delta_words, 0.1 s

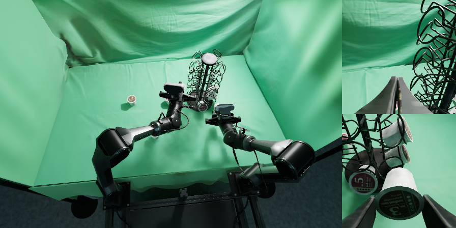R 227 872 488, -6 53 85, 100 0 7, 49. L 35 752 568, 19 12 97, 98 -5 -18, 0. Camera 991, -1 87 49, 100 1 0

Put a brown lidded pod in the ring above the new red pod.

R left 23 up 5 near 7 tipaway 1 ccw 4 tipleft 1 close 5 L left 22 up 1 away 11 ccw 1
